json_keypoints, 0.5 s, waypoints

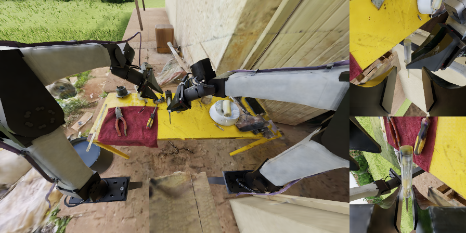R 302 22 152, 14 80 -59, 0 -59 -80, 14. L 358 77 186, 1 -81 -59, 1 -59 81, 43. Camera 18 24 515, 54 -5 -84, -5 -100 2
{"right": {"points": [285.2, -73.8, 222.2, 301.9, 32.0, 165.3, 301.7, 11.6, 137.7]}, "left": {"points": [356.9, 174.1, 257.1, 358.0, 58.8, 211.4, 357.2, 95.8, 160.9]}}

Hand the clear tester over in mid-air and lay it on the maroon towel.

{"right": {"points": [285.2, -74.4, 221.5, 301.8, 27.1, 158.8, 301.7, 15.2, 142.7]}, "left": {"points": [353.0, 145.7, 234.0, 354.2, 30.9, 187.4, 353.6, 67.7, 137.7]}}
